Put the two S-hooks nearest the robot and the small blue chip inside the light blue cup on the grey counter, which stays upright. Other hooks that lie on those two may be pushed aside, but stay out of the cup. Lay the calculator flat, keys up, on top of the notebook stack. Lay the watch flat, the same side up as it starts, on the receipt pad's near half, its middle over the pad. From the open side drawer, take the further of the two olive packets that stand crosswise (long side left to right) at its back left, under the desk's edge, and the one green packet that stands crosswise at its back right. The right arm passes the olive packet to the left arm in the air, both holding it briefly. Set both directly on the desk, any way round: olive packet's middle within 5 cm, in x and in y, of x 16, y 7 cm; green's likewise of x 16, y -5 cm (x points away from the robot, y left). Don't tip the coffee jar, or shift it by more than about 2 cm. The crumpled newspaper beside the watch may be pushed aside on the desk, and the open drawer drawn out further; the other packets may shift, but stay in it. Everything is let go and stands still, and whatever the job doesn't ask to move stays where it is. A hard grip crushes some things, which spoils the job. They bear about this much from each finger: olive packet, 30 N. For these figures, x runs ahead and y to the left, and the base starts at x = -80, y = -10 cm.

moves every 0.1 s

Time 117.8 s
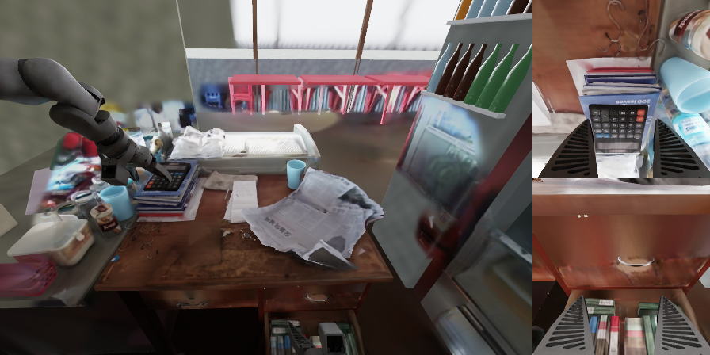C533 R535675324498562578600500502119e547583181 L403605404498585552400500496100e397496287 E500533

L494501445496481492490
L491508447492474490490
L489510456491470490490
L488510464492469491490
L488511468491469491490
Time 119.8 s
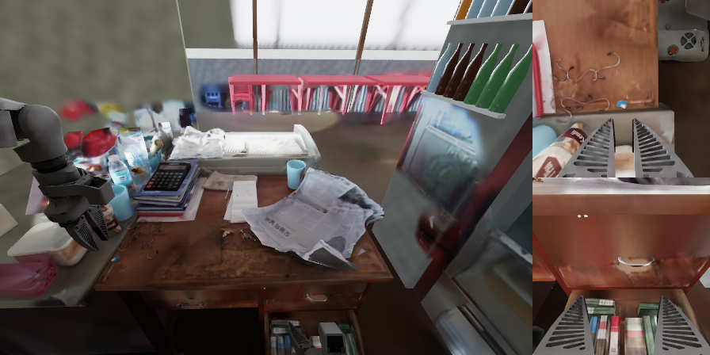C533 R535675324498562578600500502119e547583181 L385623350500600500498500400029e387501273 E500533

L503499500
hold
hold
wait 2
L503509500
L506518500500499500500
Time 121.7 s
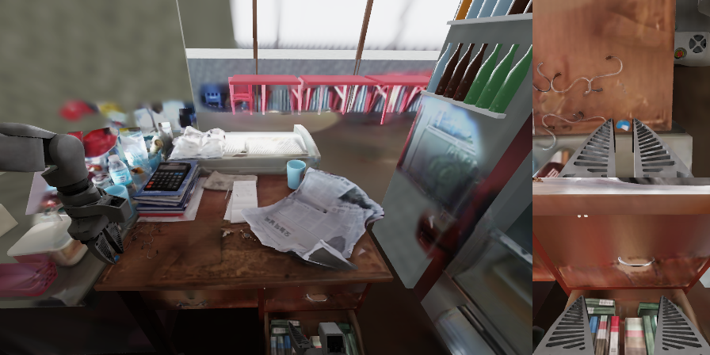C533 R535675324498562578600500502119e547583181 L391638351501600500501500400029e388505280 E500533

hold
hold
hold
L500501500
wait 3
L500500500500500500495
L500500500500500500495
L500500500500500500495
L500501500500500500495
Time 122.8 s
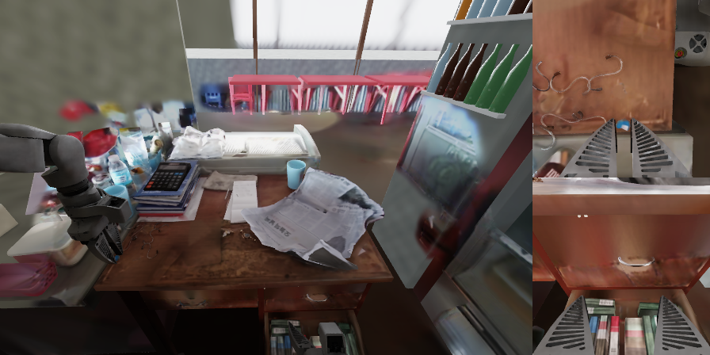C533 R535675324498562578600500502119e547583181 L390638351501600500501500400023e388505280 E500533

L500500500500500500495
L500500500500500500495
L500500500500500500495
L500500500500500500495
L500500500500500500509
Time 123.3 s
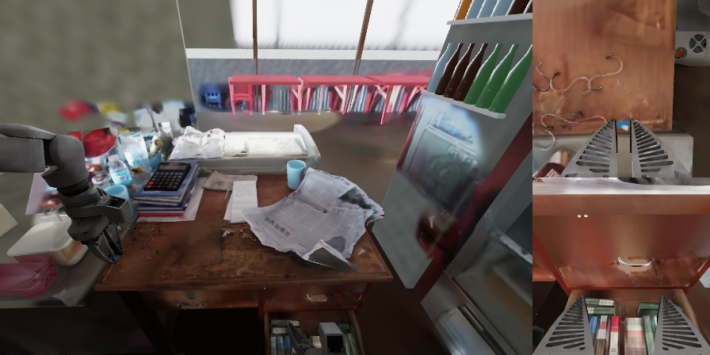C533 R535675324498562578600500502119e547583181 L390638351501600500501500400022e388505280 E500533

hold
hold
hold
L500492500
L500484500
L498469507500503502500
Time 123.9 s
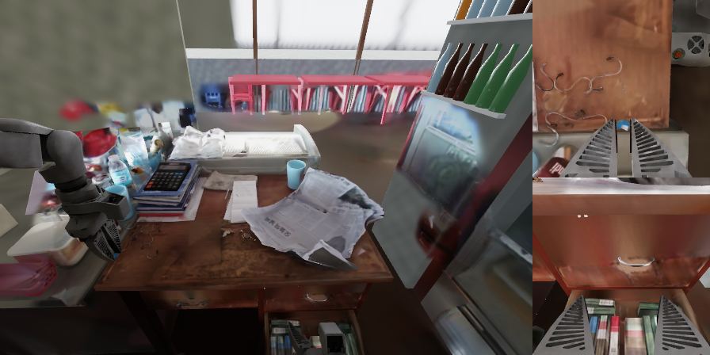C533 R535675324498562578600500502119e547583181 L391636351501600499501499400022e388504279 E500533

L495458513501506505500
L492449522502508507500
L491446525502510508500
L487448529502511509500
L486452532502511510500
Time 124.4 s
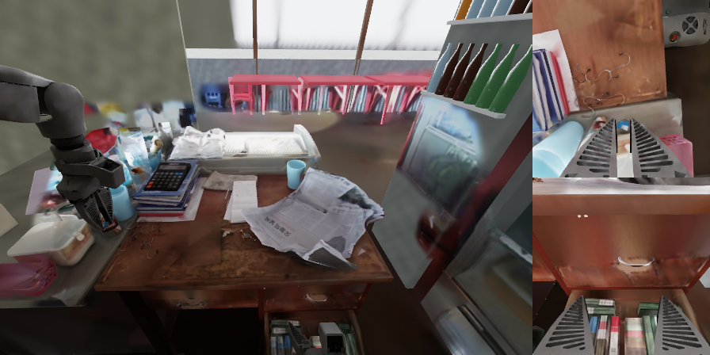C533 R535675324498562578600500502119e547583181 L386611362488599502486500401022e394494282 E500533

L482464539502511510500e530479524
L479475545502512510500e534486532
L478487550502512510500
L479498550502511509500
L478506545501509508500
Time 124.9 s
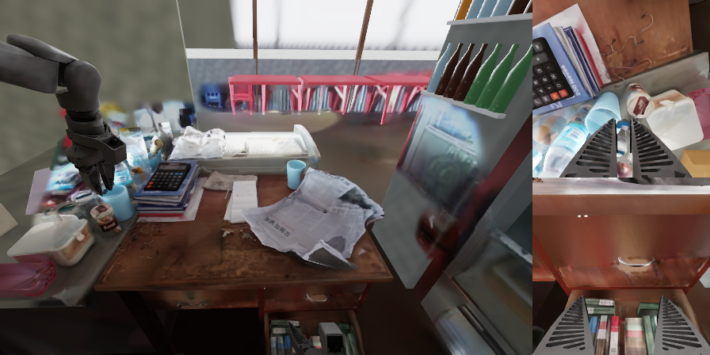C533 R535675324498562578600500502119e547583181 L375601386474596510468502405022e408492297 E500533

L480508542501508508500
L485507529500506506500
L491506518500505504500
L495504509500503502500
L499502502e508503505
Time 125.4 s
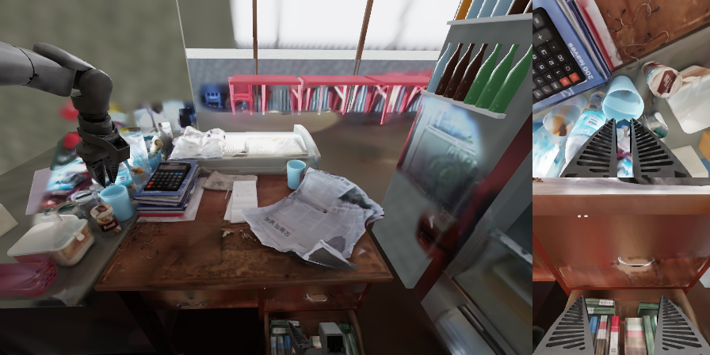C533 R535675324498562578600500502119e547583181 L369604397468594514460500408022e417500307 E500533

Le506500503
L502496502
L502498502
hold
hold
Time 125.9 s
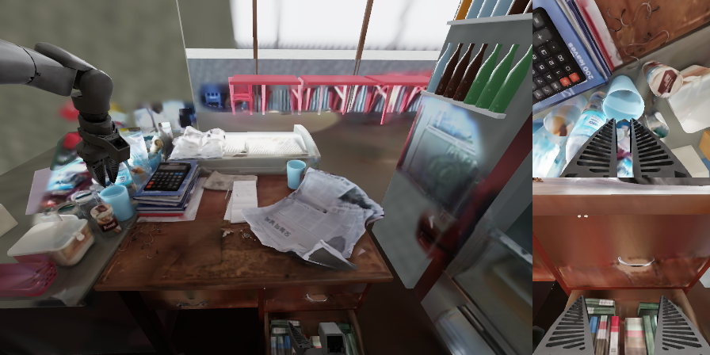C533 R535675324498562578600500502119e547583181 L369603397468594514460500409022e418501308 E500533

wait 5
L500509499
L500518499
L499524499
L498525499
L498523498
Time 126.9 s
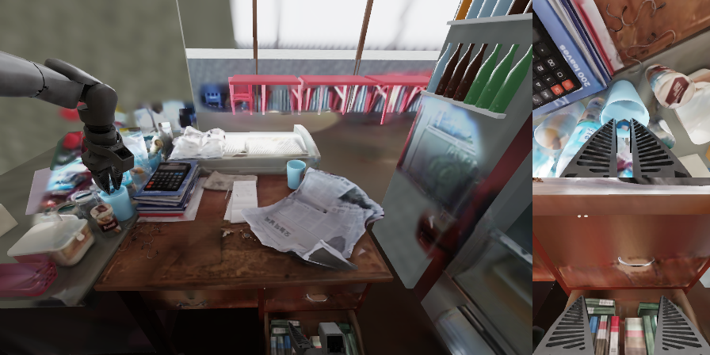C533 R535675324498562578600500502119e547583181 L370612397469594514459500409022e418503309 E500533

L498521498
L498513499
L498506499
L498501500500499501514
L498500500500499501507
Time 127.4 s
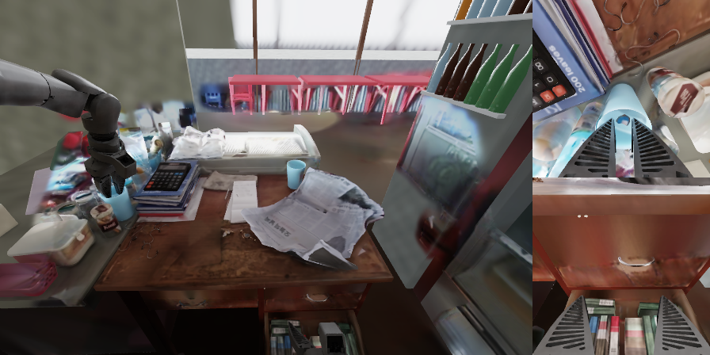C533 R535675324498562578600500502119e547583181 L370616397469594514460500408027e418505310 E500533

hold
hold
hold
hold
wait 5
L500491500
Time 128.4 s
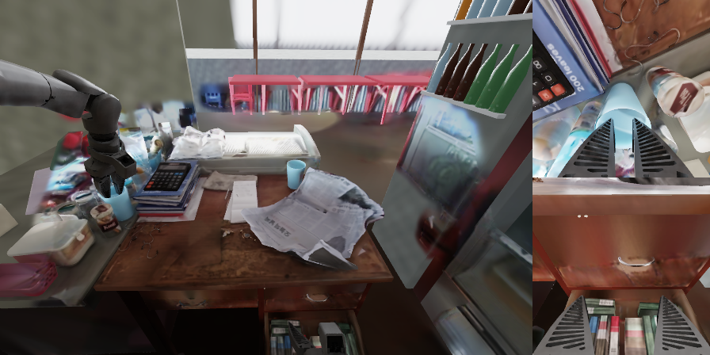C533 R535675324498562578600500502119e547583181 L369616397468594513460499408030e418505309 E500533

L500481500
L504465499500501499500
L508455496500501498500
L526468481499503494500
L542484467497505491500
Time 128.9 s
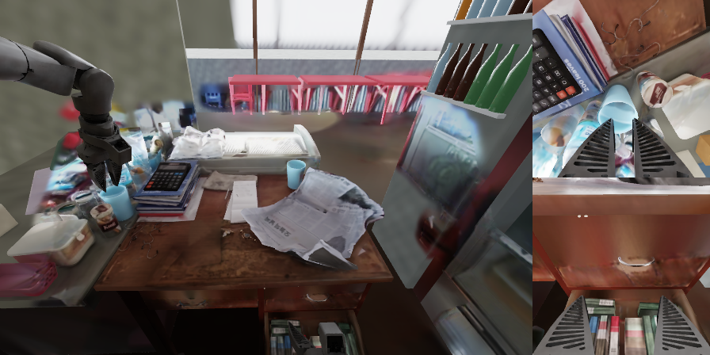C533 R535675324498562578600500502119e547583181 L376603390472595511457498410030e415495303 E500533

L547491459496505490500
L547491460496504490500
L547495460496504490500
L546499460496504490500
L542514463496504490500
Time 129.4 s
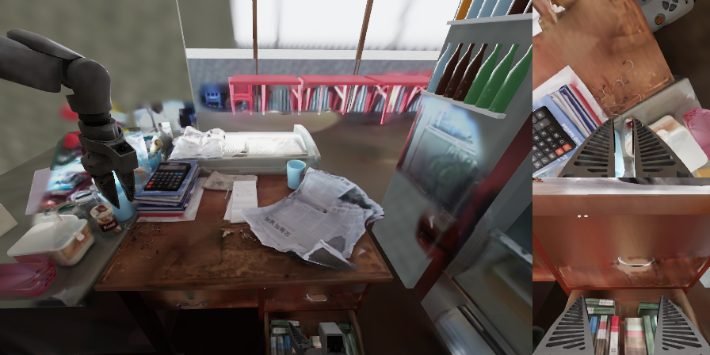C533 R535675324498562578600500502119e547583181 L399604370488599504450498414030e405486289 E500533

L538527466497504490500
L532539472497503492507
L526543477497503493507
L516536483497502495506
L510526487498501497500
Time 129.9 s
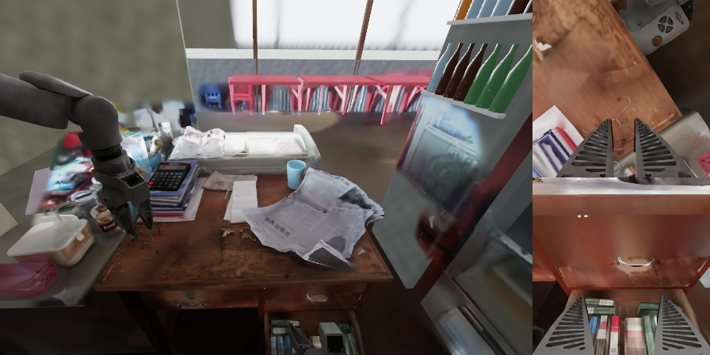C533 R535675324498562578600500502119e547583181 L411620359499600500446500416036e401490287 E500533

L506513494
L502505497e495506499
Le496504498
hold
hold
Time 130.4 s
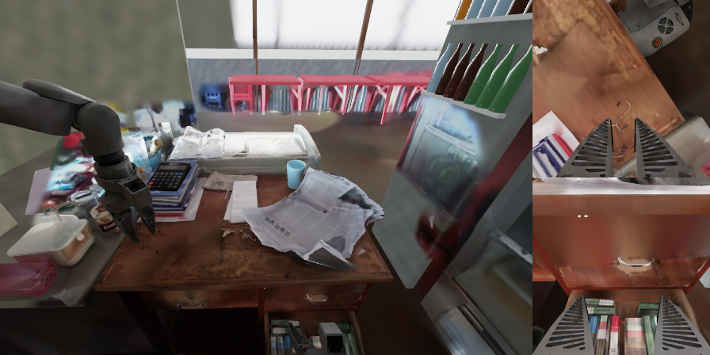C533 R535675324498562578600500502119e547583181 L413623358500600500445500417037e399492287 E500533

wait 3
L502507499
L503513497
L504523495
L506529494
L505528493e495517506
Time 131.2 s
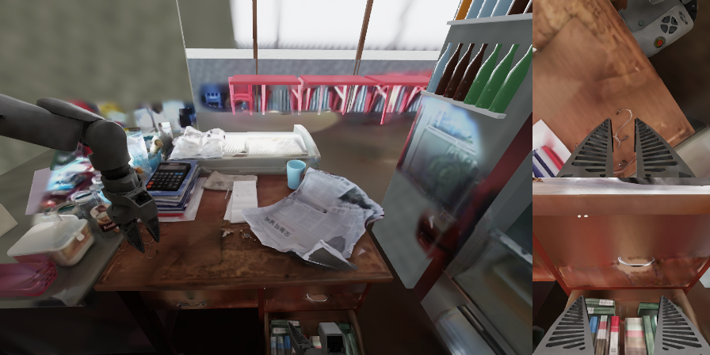C533 R535675324498562578600500502119e547583181 L415632356501600500445501417037e399495289 E500533

L504524494e494517504
L502518495
L501512498
L500507501
L499504502
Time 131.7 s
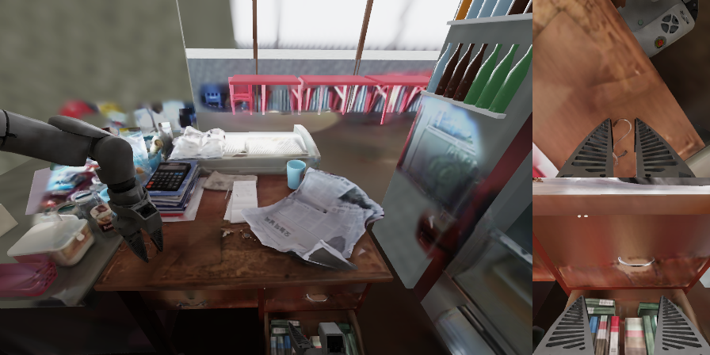C533 R535674324498562578600500502119e547583181 L416638354501600499445500417037e398499291 E500533

L498502502
L498501502
L498501502500499500495
L498501502500499500495
L498501502500499500495
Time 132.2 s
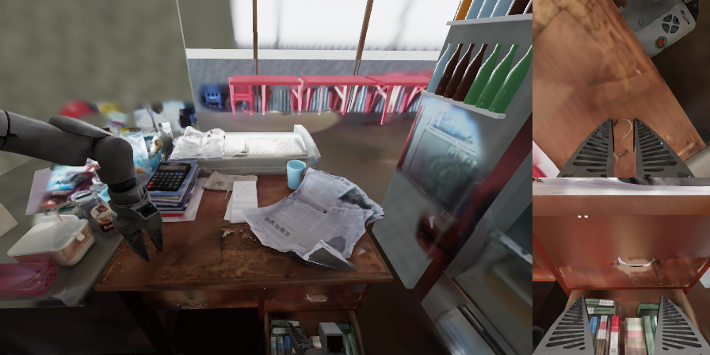C533 R535674324498562578600500502119e547583181 L416639355501600499445500416033e398499291 E500533

L499501501500500500495
L499501501500500500495
L499501500500500500495
L499501500500500500495
L499501500500500500495
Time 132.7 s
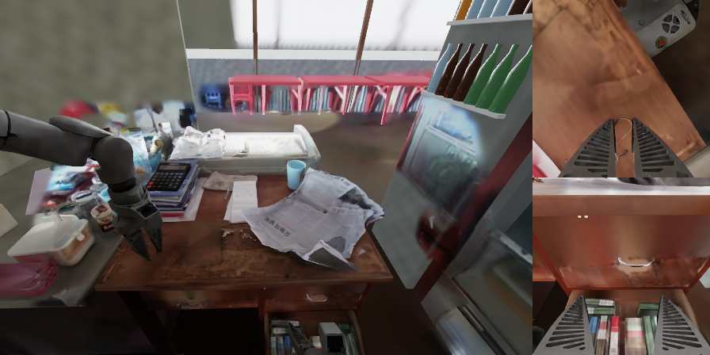C533 R535674324498562578600500502119e547583181 L416639355501600499446500416028e398500291 E500533

L499501500500500500509
hold
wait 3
L500499500
L501497499
L507497495
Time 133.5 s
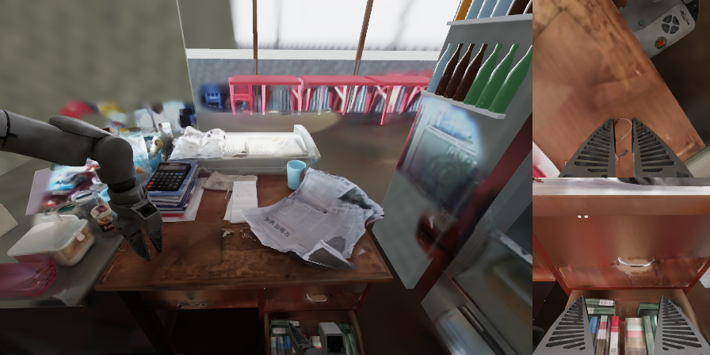C533 R535674324498562578600500502119e547583181 L416638354501600499446500416028e398499291 E500533

L513496492
L516490490
L516483490e493494488
L509466497500494499500e490491481
L501453504501488497500
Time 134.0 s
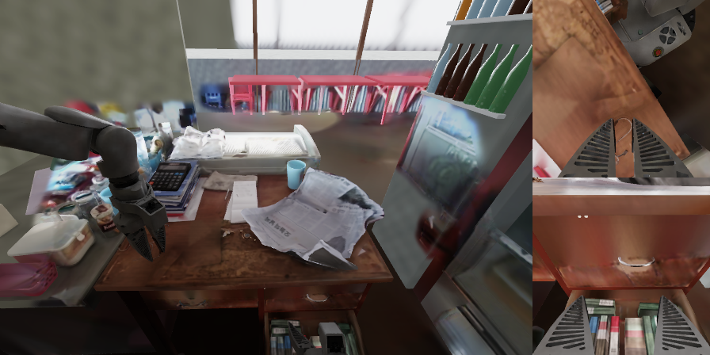C533 R535674324498562578600500502119e547583181 L422630350502600498450499413028e395496285 E500533

L493451513501475494500
L487455519501466492500
L481458522501462492500
L481459521500462492500e498489486
L478461524501462491500e500490489
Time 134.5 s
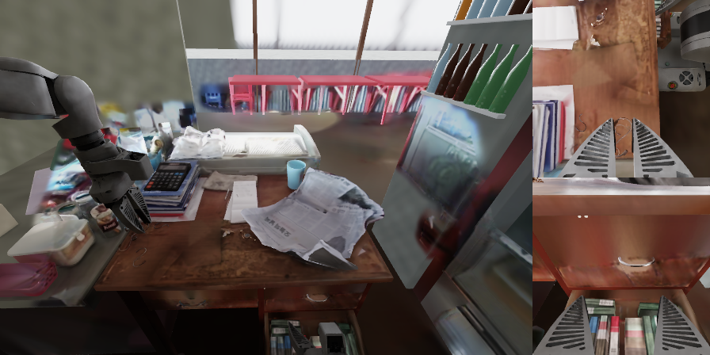C533 R535674324498562578600500502119e547583181 L416609357516599503507501400028e392493277 E500533

L474462528502463492500
L467469534504465490500
L462475539506466488500
L457488542508472487500
L455498542509478488500
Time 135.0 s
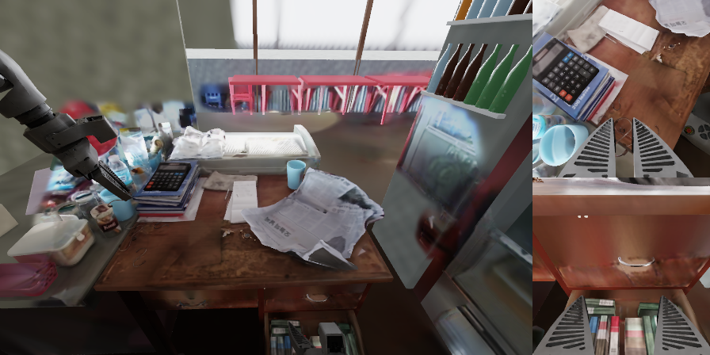C533 R535674324498562578600500502119e547583181 L399597375528593524560503420028e390495275 E500533

L455504542509482488500
L455504543509483488500e503518521
L456506540508483489500
L458506538508484491500
L469507527506489494500
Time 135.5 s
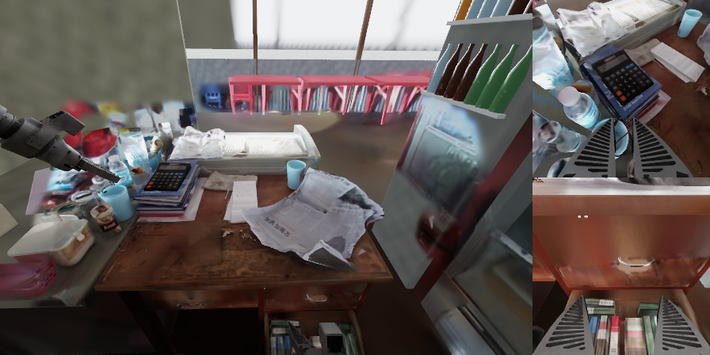C533 R535674324498562578600500502119e547583181 L379597395535581548580500440028e391503284 E500533

L478507517504492496500
L490503509502496498500
L496502503
L500499502
L501497502
L501497502
L500498503
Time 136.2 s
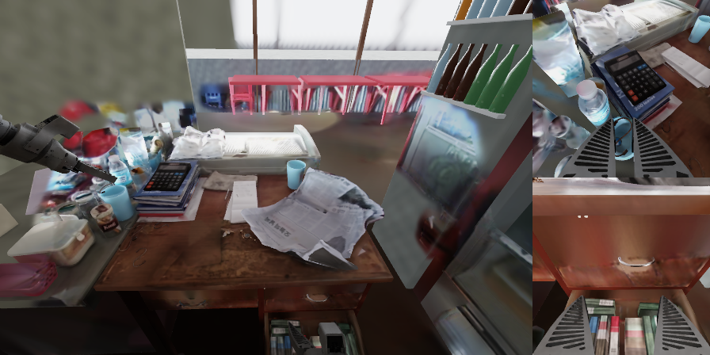C533 R535674324498562578600500502119e547583181 L375599398534579551583500445028e392507287 E500533

L500498502
hold
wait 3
L501506501
L501512501
L500519500
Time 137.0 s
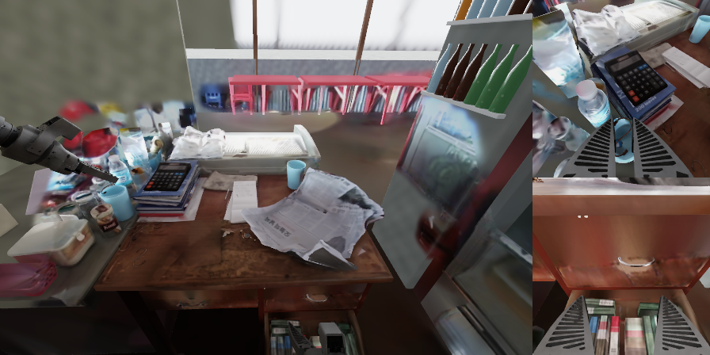C533 R535674324498562578600500502119e547583181 L375601399534578552583500445028e392508287 E500533

L500521499
L499522499
L499521499
L498519499
L499516500
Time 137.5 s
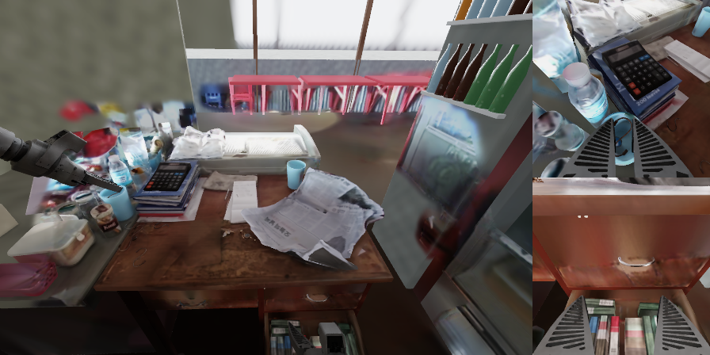C533 R535674324498562578600500502119e547583181 L375610399535578552583500445028e392512289 E500533

L499510500
L499504500
L498501501500500500514
L498501501500500500507
hold
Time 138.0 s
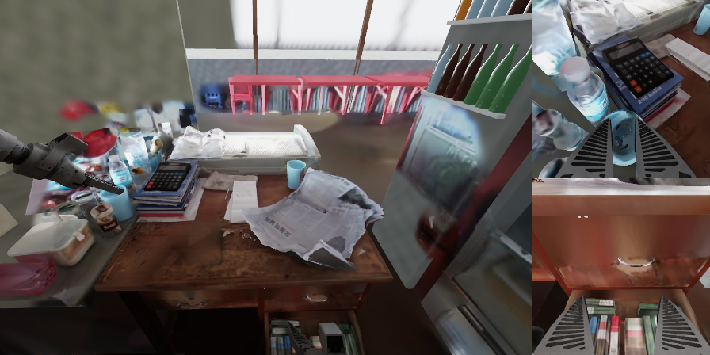C533 R535674324498562578600500502119e547583181 L375611399535578552583500444038e392513290 E500533

hold
hold
hold
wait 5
L500491500
L500483500
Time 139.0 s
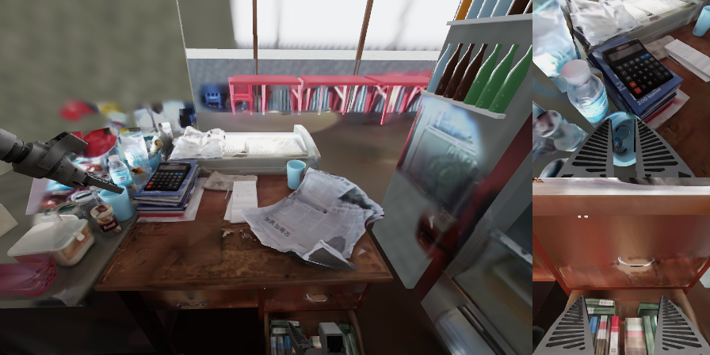C533 R535674324498562578600500502119e547583181 L375609399535578552583500444036e392513290 E500533

L502477495501508504500
L504476489503517509500
L507482487506525513500
L509490485507530514500
L510496483506533515500
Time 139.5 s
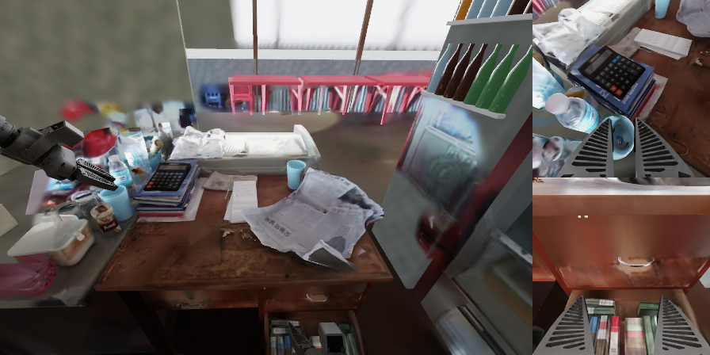C533 R535674324498562578600500502119e547583181 L378602393538582543555518418036e392509288 E500533

L507499482506532516500
L508501482506532516500
L508500481506532516500
L508500481506533516500
L509498482506533515500
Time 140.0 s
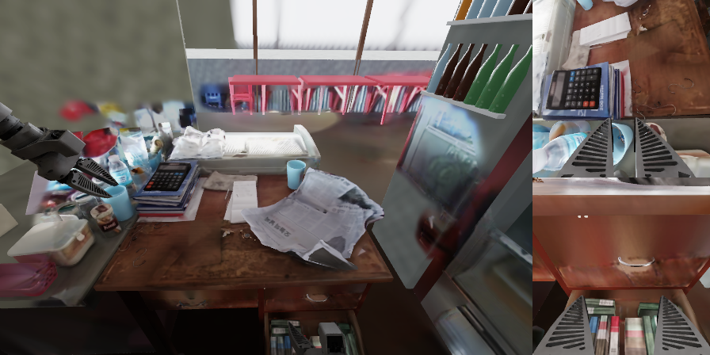C533 R535674324498562578600500502119e547583181 L382601383535588531494535406036e393509290 E500533

L509500483506532515500
L509501482506532515500
L510502484505532515495
L510506485503532514495
L510512486500532514495e515499517
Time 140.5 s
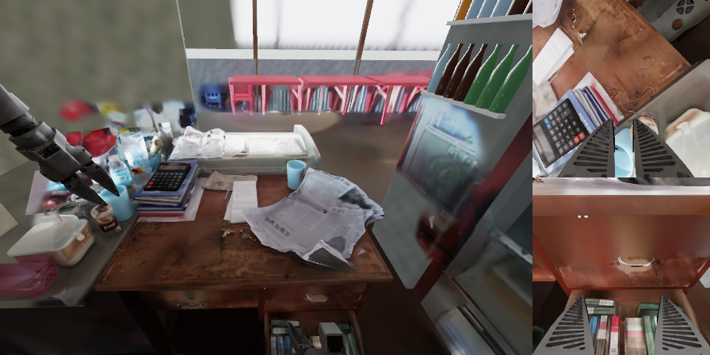C533 R535674324498562578600500502119e547583181 L386603375525595520437531429030e397506293 E500533

L509519485499531514495
L509529484496529513495
L510531485494529512495e514493511
L509534486493528512495
L509528491494530513495
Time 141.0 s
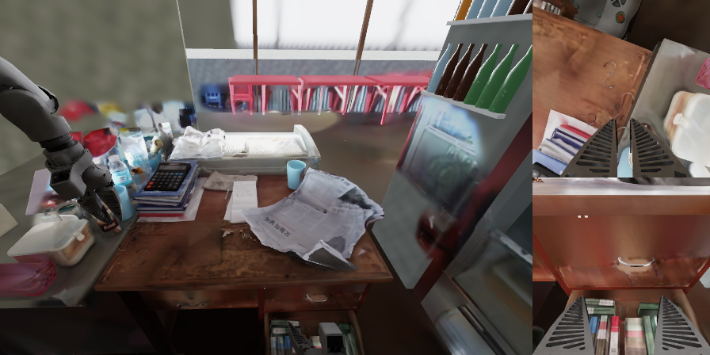C533 R535674324498562578600500502119e547583181 L388618368509600505407510465020e404504300 E500533

L509521495495526511495e524492515
L509517495496519507495e516495510
L505507501499509504495
L502500503500502501495
L499499503501500500495
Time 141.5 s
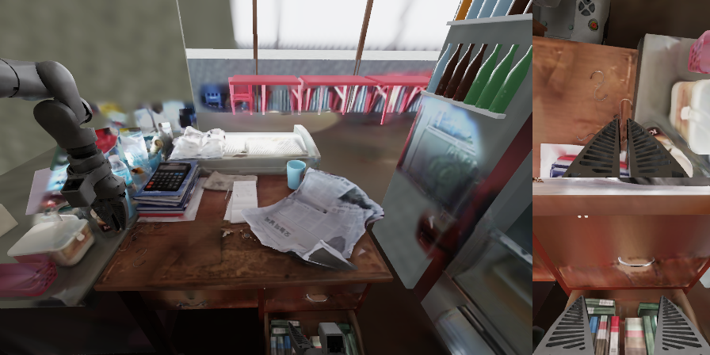C533 R535674324498562578600500502119e547583181 L391623367501600499401501485010e410502304 E500533

L498500501500500500495
L498500500500500501495
L499500500500500501495
hold
L500499502
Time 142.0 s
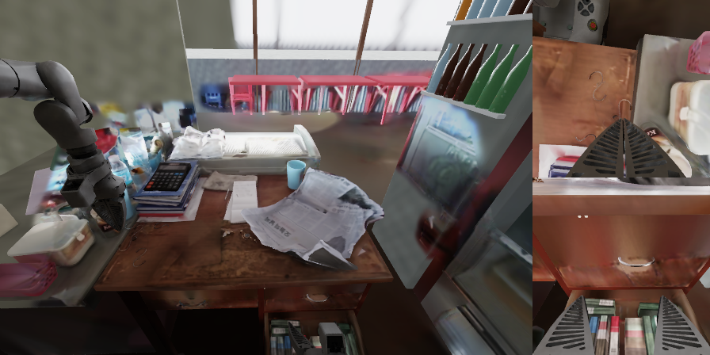C533 R535674324498562578600500502119e547583181 L391623367500600499401500485000e410502304 E500533

hold
L499500501501500500509
hold
hold
hold
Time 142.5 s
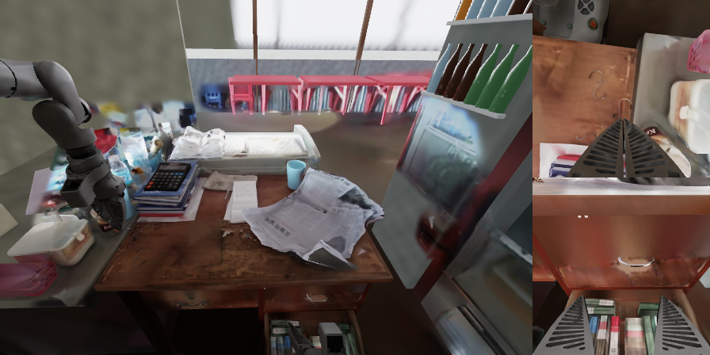C533 R535674324498562578600500502119e547583181 L391623367500600500401500485000e409502303 E500533

hold
L500509497500499500506
L499518494500498500500
L498527490499497500500
L499533487499496500500e494508498
L499529490
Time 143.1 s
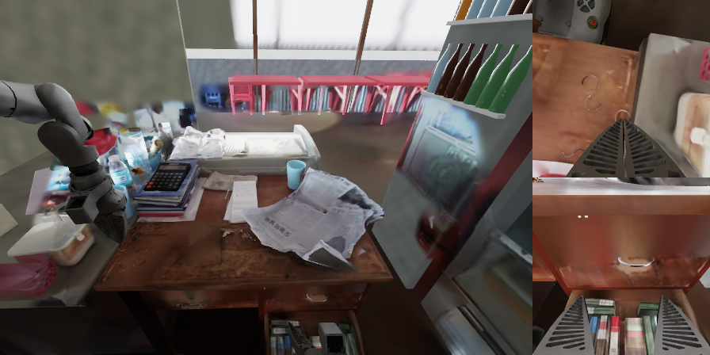C533 R535674324498562578600500502119e547583181 L390634363500600499402500481000e407505302 E500533

L501518498
L502512499
L502510498
L505506499
L508503499
